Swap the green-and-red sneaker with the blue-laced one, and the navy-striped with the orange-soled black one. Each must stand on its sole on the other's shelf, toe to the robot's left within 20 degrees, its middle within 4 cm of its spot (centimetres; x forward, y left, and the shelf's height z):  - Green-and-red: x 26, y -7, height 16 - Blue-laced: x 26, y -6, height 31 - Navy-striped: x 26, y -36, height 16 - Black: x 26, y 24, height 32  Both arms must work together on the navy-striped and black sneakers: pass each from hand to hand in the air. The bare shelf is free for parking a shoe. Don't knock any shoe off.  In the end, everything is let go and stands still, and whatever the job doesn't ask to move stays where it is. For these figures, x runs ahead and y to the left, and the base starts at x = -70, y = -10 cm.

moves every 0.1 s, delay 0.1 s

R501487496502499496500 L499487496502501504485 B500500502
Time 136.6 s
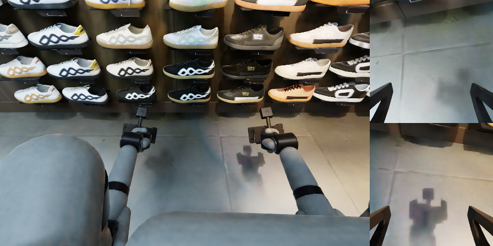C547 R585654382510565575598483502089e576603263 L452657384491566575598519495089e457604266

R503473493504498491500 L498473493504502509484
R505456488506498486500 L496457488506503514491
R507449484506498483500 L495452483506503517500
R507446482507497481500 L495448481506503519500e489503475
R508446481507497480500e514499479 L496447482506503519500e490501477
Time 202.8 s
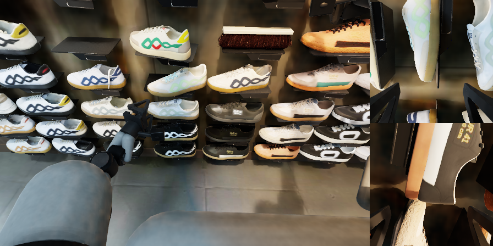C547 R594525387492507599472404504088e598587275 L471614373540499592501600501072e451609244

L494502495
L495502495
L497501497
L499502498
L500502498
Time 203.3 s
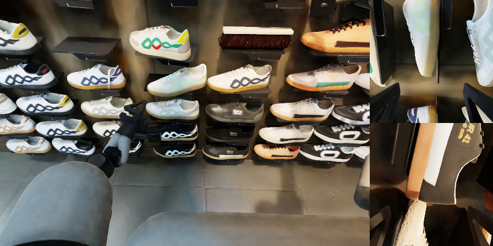C547 R594525387492507599473404504088e597587276 L469614372540499592501600501072e450609243

L500502498
L500502498
L500502499
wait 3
R501498509
R501498519500501500500
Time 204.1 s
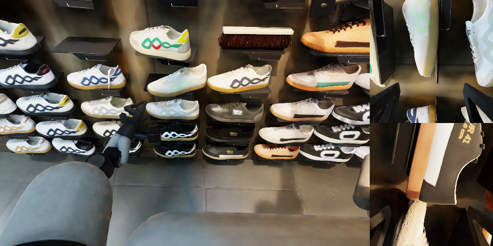C547 R594525387493507599473404505088e597587276 L469615371540499592501600501072e450609243

R499497523
R494495520
R497494517
R497495511
R497496508
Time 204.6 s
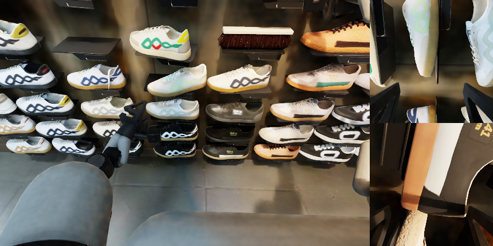C547 R595526397494508599472404506088e597582281 L469615371540499592501600501072e450609243

R497496508
R496498509
R497497508
R498496507
R497496508
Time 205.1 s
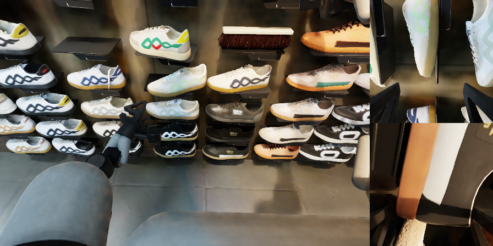C547 R595526401494508599472404506088e596581283 L469615371540499592501600501072e450609243

R497496506
R497497503
R498497501
R498497501
R498497500
R498497500
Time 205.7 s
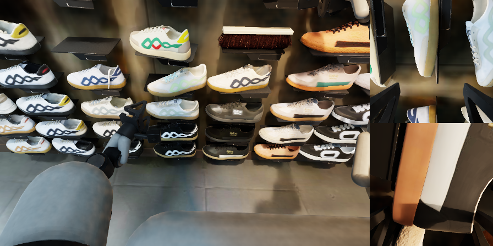C547 R595526403494508600472404506088e596579284 L469615371540499592501600501072e450609243

R498498500
R498498500
hold
hold
hold
R500499500500500500468
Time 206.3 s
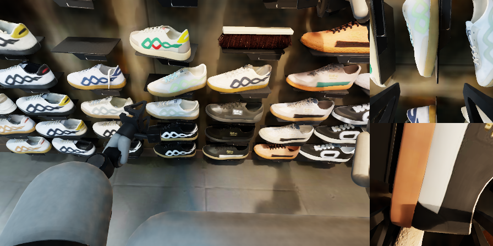C547 R594526403494507600473404505088e596579284 L469615371540499592501600501072e450609243

R500499500500500500468
R500499500500500500478
R501498500500500500479
R501498500500500500479
R500498499
R500498499
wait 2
R500489497500500501490 L509499494500499500500
R500478494501500502490 L517500488500497500500
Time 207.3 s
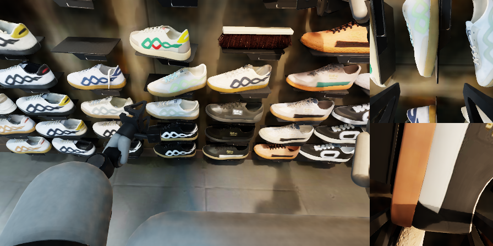C547 R594526403494508599473404506078e596580284 L469614371540499592501600501072e450609242

R500479479 L526503482499496500500
R501483465503500502490 L530506479498495500500
R501492466 L524505482499495500500
R501504469 L524503483499494500500
R501505466 L525503482499493500500
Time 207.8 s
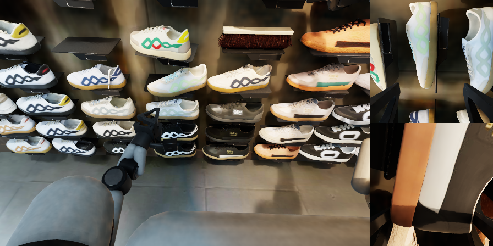C547 R593521392493507600474404505078e596583280 L481615362534499594501600501072e458611232

R500500467 L526501482499495499500
R495512476 L518504485499495500500
R491525482500499500490 L514502488499495501500
R489531485500498501490 L516500489500497500500
R490531490501498501490 L507500494
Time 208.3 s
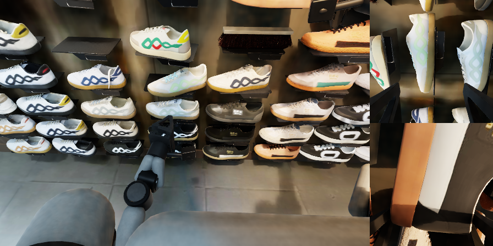C547 R590529380492508599474404506078e595593271 L492616354528499596501600501072e466612223

R488528493502498500490
R485531495502497500490 L498497501e492498501
R487522496 L498497501e490498501
R489520496e487513488 L501497500
R486521495502498500490e485513487 L500498500
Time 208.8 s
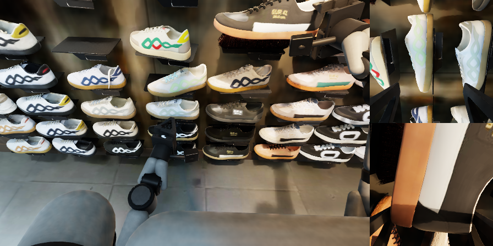C547 R585544377490509599473404506078e590601262 L493617353526500597500600500072e465612222

R483529495502497501490
R487522496501497501490
R489519496
R486521495503498500490 Le491498501
R483530495502497501490 Le490497502
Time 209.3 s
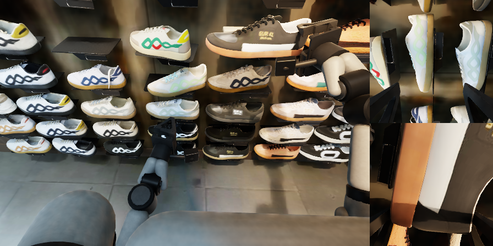C547 R579557376487508599472404504078e585606256 L493617353526500597500600500072e465611222

R490522496
R490520497501498501490
R487522496502497501490
R483533496501497501490
R490524497e489506489
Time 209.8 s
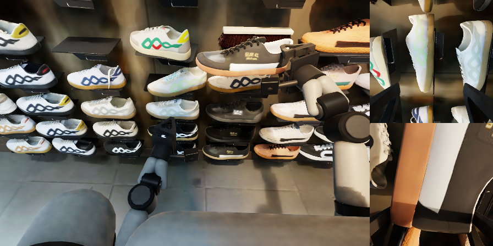C547 R573570375484507598472404502078e582609249 L493616353526499597500600501072e463611222

R490522497500498501490 Le491497502
R488520496502497501490 Le491497502
R485530496501497501490
R488524497
R489523497
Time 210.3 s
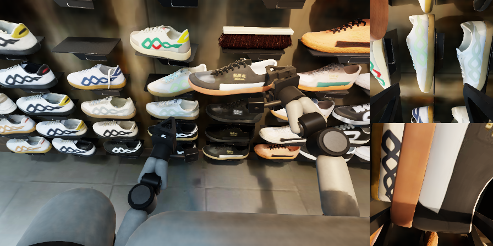C547 R568586374481509598472404503078e579611244 L493616353526499597500600501072e461611223

R487520497503498501490
R484530496502497502490
R491522496
R491520497 Le492497502
R489517497503498501490 Le491497502
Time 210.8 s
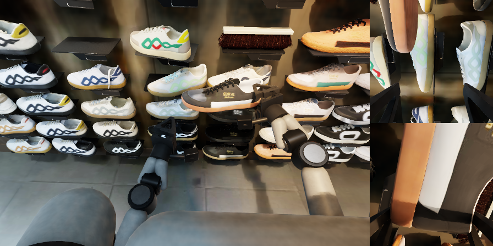C547 R562599373478509597471404503078e576612240 L493616353526499597501600501072e460611223

R487523497501498502490
R490521497500498501490
R493508498
R495503499503499501490
R494504499503500501490
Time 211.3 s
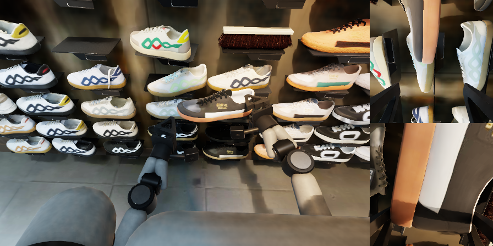C547 R558609372475510596471404502078e575612239 L493616353526499597500600501072e459610224

R493507498
R495503498
R497501499502499502490 Le493498502
R496502500 Le493497502
R495502499
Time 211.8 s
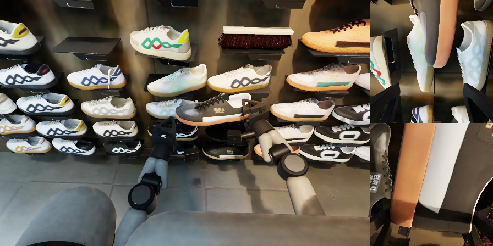C547 R557614372475509596470404502078e574612239 L493616353526499597501600501072e458610224

R494500499
R496497500
R498496500
R498494500
R498493500
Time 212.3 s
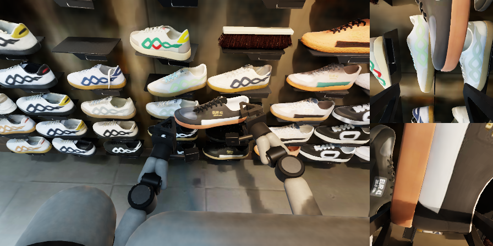C547 R555617372474510596470405502078e574613239 L493616353526499597500600501072e457610224

R498493500
R498493500
R499495500
R499496500
R500496500
R499497500
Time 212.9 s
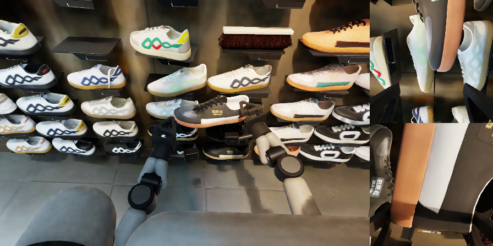C547 R555616372474508596471404500078e574613239 L493616353526499597500600501072e457610224

R499497500
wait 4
B500504500
B500509500
B500514500
B500518500
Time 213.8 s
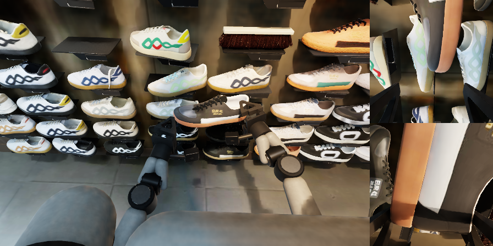C547 R554611372474507596472404500078e573608239 L492611353526499597500600501072e456605224

B500519500
B500520500
B500520500
B500520500
B499519500
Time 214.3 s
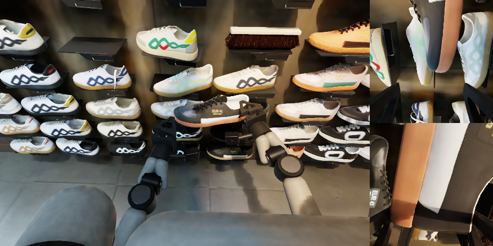C547 R552612375474507596472404500078e571609242 L490612356526499597500600501072e454606227

B499519500
B499519500
B499519500
B499520500
B499520500
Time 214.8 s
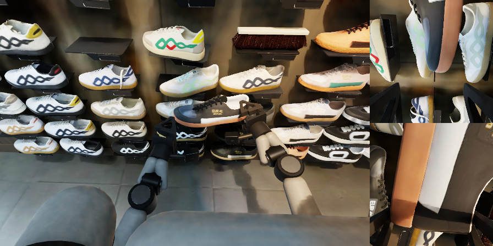C547 R552613370473507596472404499078e572610237 L490614351525499597500600501072e456607221

B499520500
B499519500
B499519500
B499519500
B499519500
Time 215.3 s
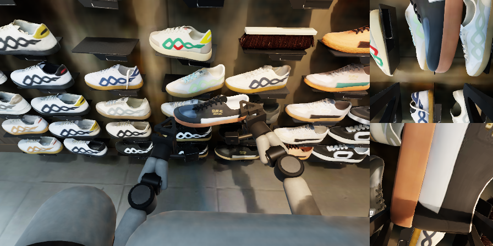C547 R549610375473507596472404499078e570607242 L488611355525499597500600501072e453604226

B500520500
B500520500
B500520500
B499520500
B499519500
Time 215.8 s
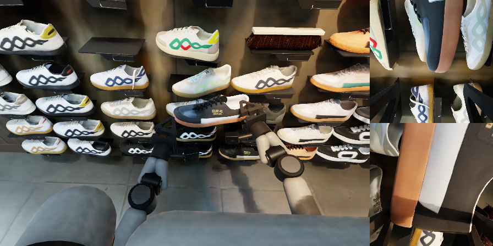C547 R554613374474507596472404500078e573611241 L492614355525499597500600501072e457608226

B499519500
B499519500
B499519500
B499519500
B499519500
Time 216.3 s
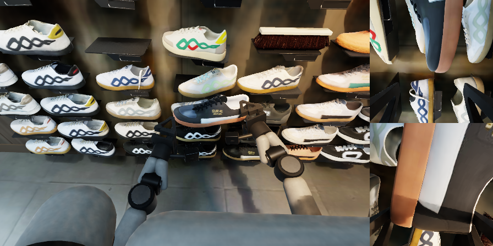C547 R547616376473507596472404499078e568614244 L486617357524499597500600501072e452611227

B499520500
B499520500
B499520500
B499520500
B499519500
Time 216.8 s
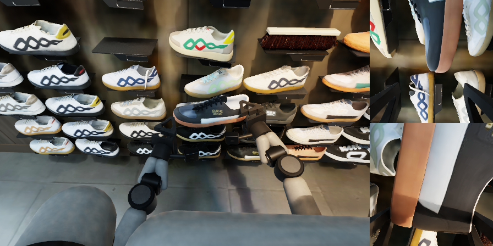C547 R549614372475507596472404500078e567611239 L487615353526499597500600501072e451608224

B499519500
B500519500
B500519500
B500519500
B499514500
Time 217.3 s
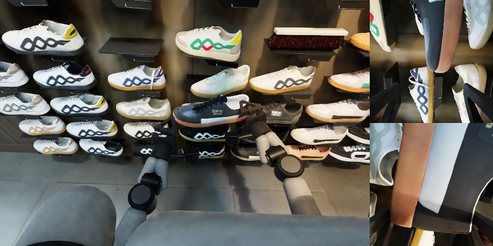C547 R551611372474507596472404500078e571608239 L489611353526499597500600501072e454605224

B499510500
B499505500
hold
hold
hold
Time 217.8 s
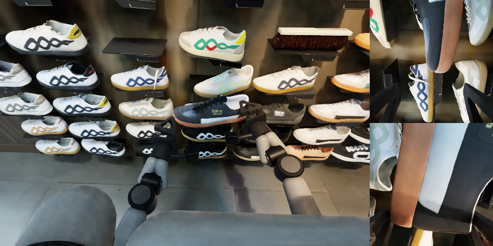C547 R552616373473507596472404500078e572614240 L491617354525499597500600501072e456611225

L503503510500498500500
L505507519500497500500
L506504525
L504497524
L504495521
L503497513
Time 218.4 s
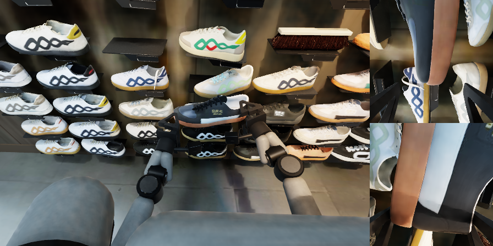C547 R552616373473507596472404500078e572614240 L493620362523500597501600500072e459613232

L503498510
L503499509
L503498510
L503498509
L504499508
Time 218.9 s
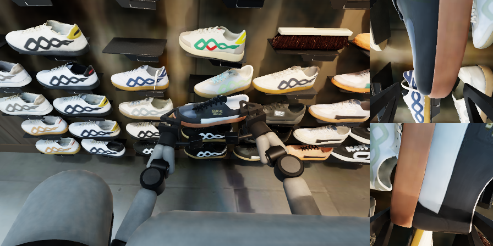C547 R552616373473507596472404500078e572614240 L493620367522499597501600501072e460614237

L504499508
L503498508
L503499505
L502499502
hold
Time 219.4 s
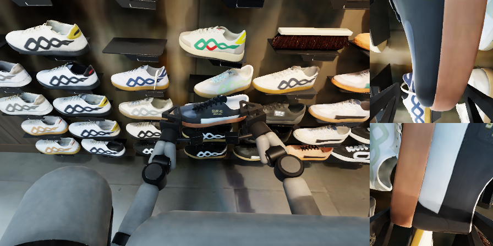C547 R552616373473507596472404500078e572614240 L494619370522498597501600502072e461614240

hold
hold
hold
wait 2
L501499500499500500460
L501499500500500500460
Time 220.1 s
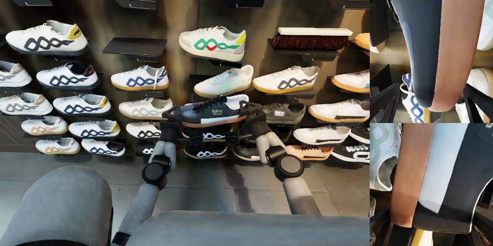C547 R552616373473507596472404500078e572614240 L494620370522499597501600501066e461614240

L501499500500500500460
L500499500500500500475
L500499500500500500483
L500499500500500500483
L500499500500500500483
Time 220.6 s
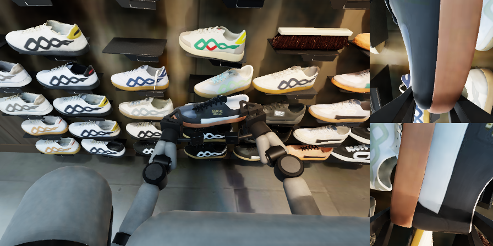C547 R552616373473507596472404500078e572614240 L495620370522500597500600500033e461614240

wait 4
R500500500500500500514
R500500500500500500512
R500500500500500500509
hold
hold
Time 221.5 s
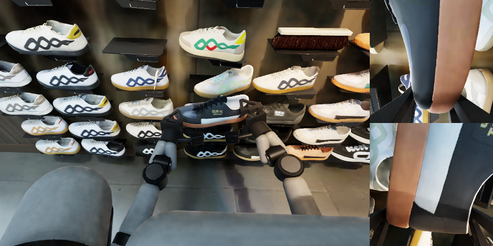C547 R552616373473507596472404499088e572614240 L495620370523500597501600500033e461614240

hold
R501503499
R501504499
R503503495
R505503490
R511500479
R518499470
R514501476
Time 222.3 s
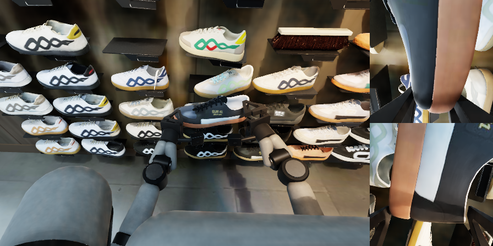C547 R555614368474505596473404498088e573614236 L495620370523501597500600499033e461614240

R514505477497498502500 L493494491
R520506475497497506500 L487487483
R519505481498498504500 L488487486
R507510494497497506500 L485486497
R504509504497496509500 L478479505
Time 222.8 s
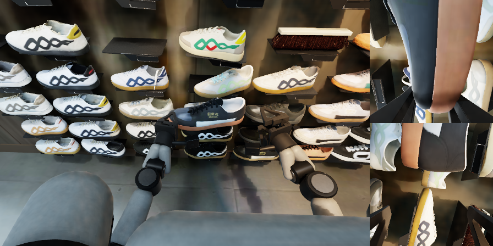C547 R564613359472504596480402498088e576612227 L490619366522502598499600498033e458613236

R510510509496496511500 L468469508502501499490
R509506506497498506500 L481476506
R506504505498498505500 L485478505502502499490
R505506504498498506500 L481478507
R508508506498498506500 L470470510
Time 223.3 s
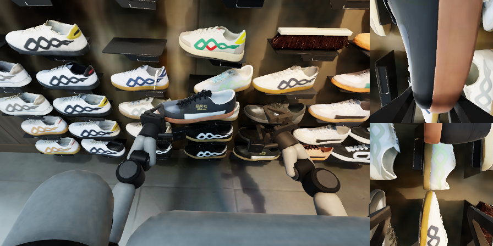C547 R566614362467501594495400499088e578612231 L479612369524502597501600498033e452611237

R505506504498499504500 L481475508
R503504501 L485476506503502499490
R501504499 L480476507501502498490
R501505499 L469471510
R500505499 L481477508
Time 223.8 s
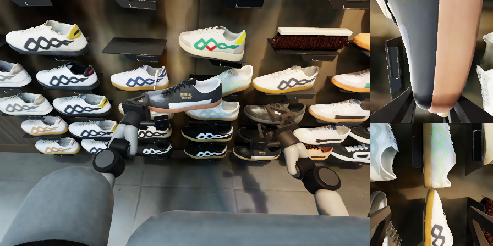C547 R568615363466500594500400500088e578612233 L466602373524501597501600498033e447609240

R501505499 L484480507502502499490
R501505499 L478481507
R501504499 L467474510
R500502499 L480478508
L483480507501502499490
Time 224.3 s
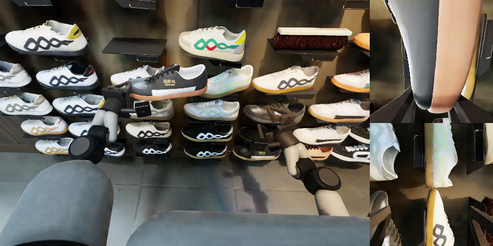C547 R568615363466500594500400500088e578612233 L454593377524500597501600499033e441606244

L477480508
L467473510
L478478507
L483479506502502499490
L477479508
